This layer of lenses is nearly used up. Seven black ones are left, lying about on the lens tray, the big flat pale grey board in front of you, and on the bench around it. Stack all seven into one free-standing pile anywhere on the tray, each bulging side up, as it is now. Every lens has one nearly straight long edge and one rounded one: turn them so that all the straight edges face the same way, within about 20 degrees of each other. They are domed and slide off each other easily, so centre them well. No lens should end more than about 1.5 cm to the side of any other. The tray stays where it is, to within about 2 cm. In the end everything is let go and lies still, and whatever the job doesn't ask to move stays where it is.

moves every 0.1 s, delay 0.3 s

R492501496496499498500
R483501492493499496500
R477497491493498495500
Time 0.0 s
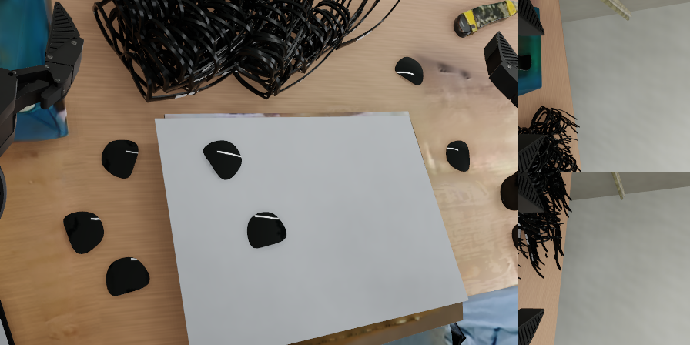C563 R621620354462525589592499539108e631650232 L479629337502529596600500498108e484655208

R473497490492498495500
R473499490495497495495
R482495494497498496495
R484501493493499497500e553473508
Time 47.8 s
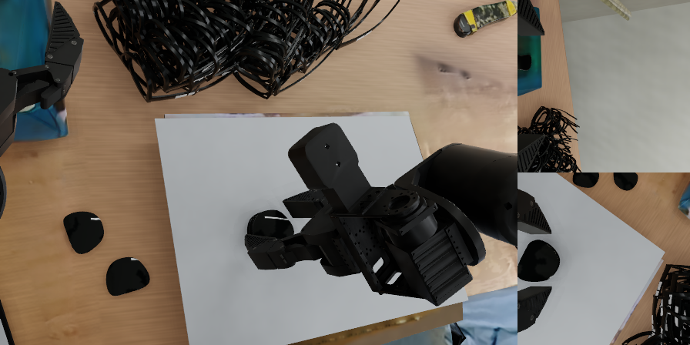C563 R562669293478595521571501570067e656596286 L479629337502529596600500498108e484655208

R471498498500504501500
R470500499500504501500
R469501499501503501500e469502516
R470502499501504501500e468499516
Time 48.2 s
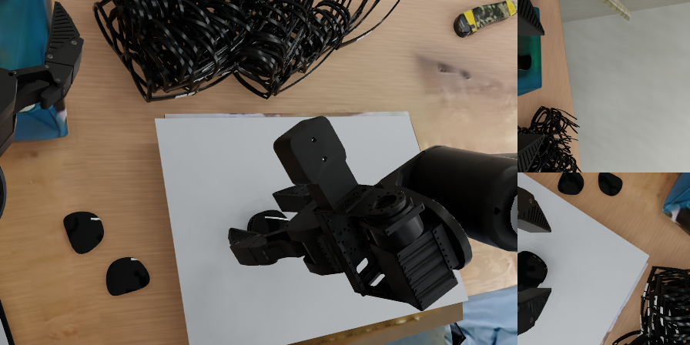C563 R554666294478594525575500567070e650597290 L479629337502529596600500498108e484655208

R471501501501504501500
R471502501501504501500
R470503500502504500500
R470504498501504500500e465497511
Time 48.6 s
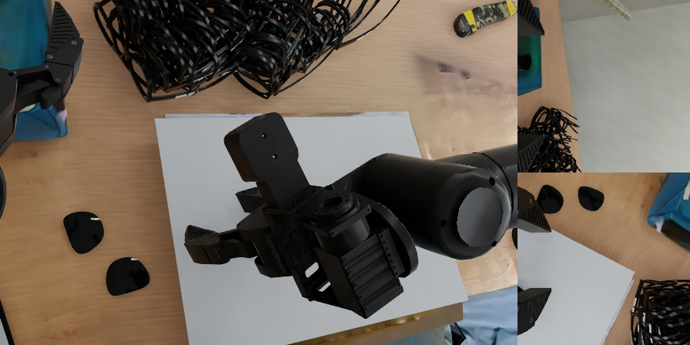C563 R542667293478594527578501562070e637599296 L479629337502529596600500498108e484655208

R470504498500504501500e466492510
R471504502502503501500
R471505501502504501500
R472506500501504500500
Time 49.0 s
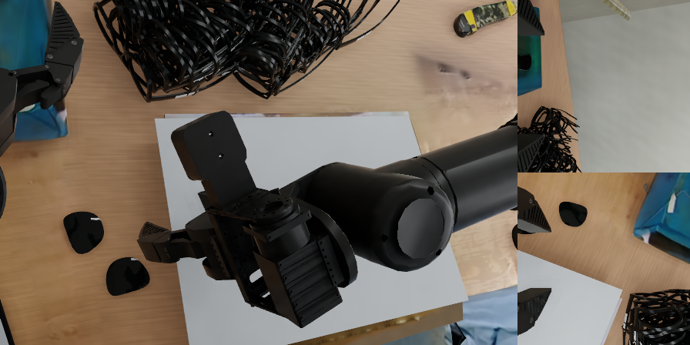C563 R530668293479593530582500557070e624601299 L479629337502529596600500498108e484655208

R471508498501504500500e465495503
R471509499501504501500e465493502
R473509501502504500500
R477513502502504500500
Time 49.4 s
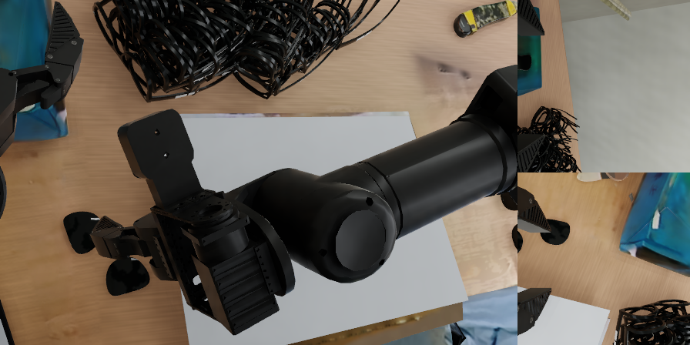C563 R519670293480592533586500552070e611601300 L479629337502529596600500498108e484655208

R481516499501503501500
R488514499500503500500
R494513499e490499499
R498512499e495497500
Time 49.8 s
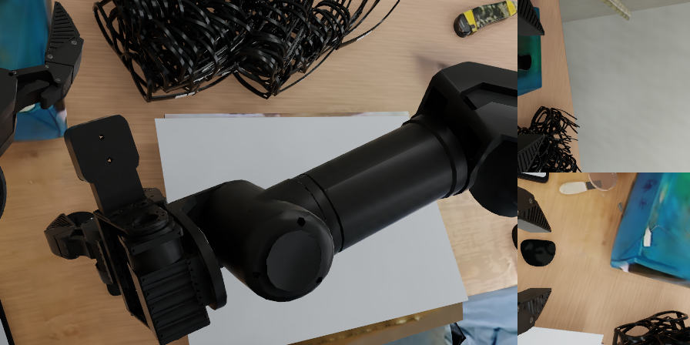C563 R508674293481591536588500547070e599601299 L479629337502529596600500498108e484655208

R501511501
R500507502
R499506501
R499507499
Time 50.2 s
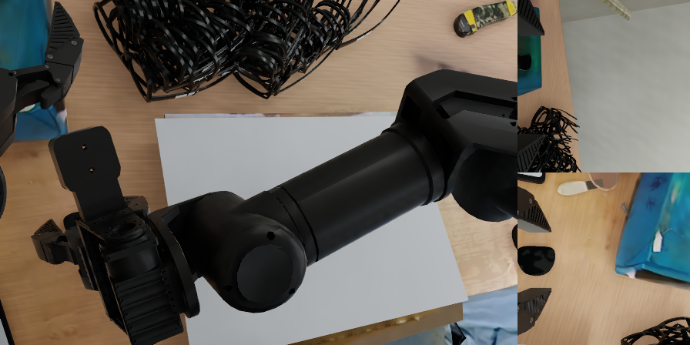C563 R506680293482591536589500545070e595603297 L479629337502529596600500498108e484655208

R500508499
R500505499
R499504500
R499505500
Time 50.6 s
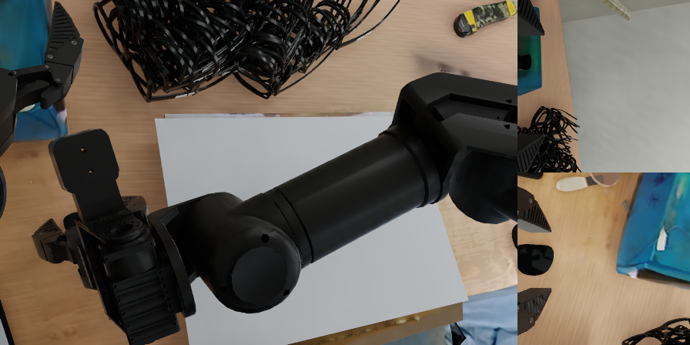C563 R506683293482591537589500545070e595604297 L479629337502529596600500498108e484655208

R500504499
R500502499
hold
hold
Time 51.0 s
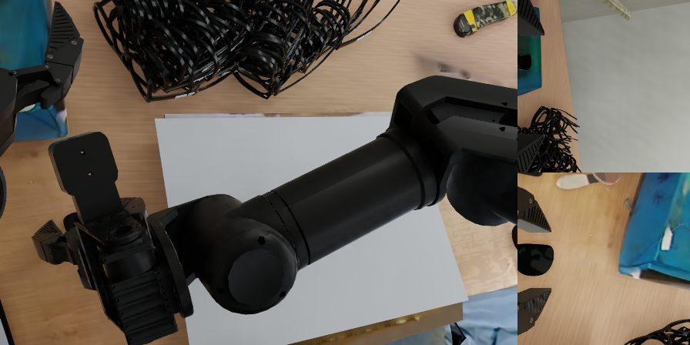C563 R506684293482591537589500545070e595604297 L479629337502529596600500498108e484655208

R499507500500500501486
R499513500500500501486
R501512500499500499486
R500506500500500499492
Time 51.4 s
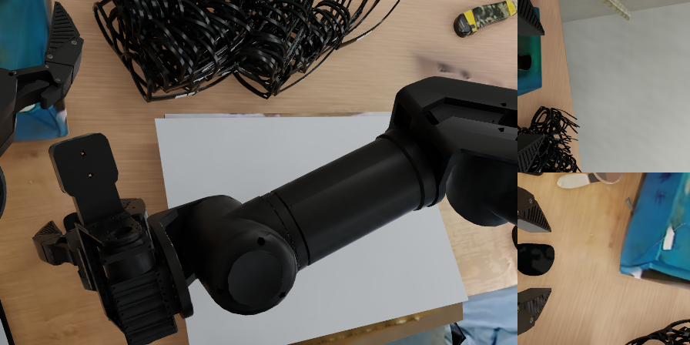C563 R506685293481591537589500545068e595605297 L479629337502529596600500498108e484655208

R499502500500500500487
R500501499500500500489
R500501499500500500484
R501501498499500500488
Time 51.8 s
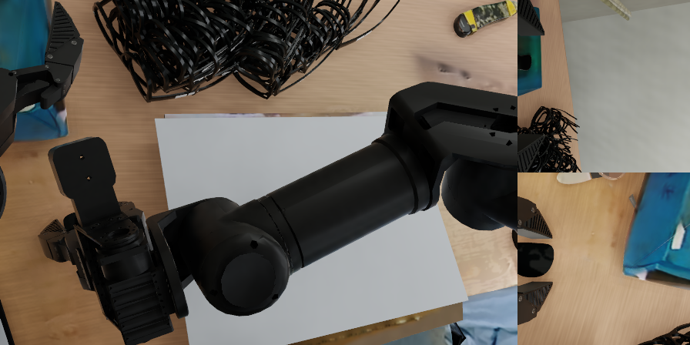C563 R506688293482591537589500545052e594606296 L479629337502529596600500498108e484655208

R501499498499500500491e503504499
R501496498499500500493e503503499
R500487498499500500493
R500480500500500500493
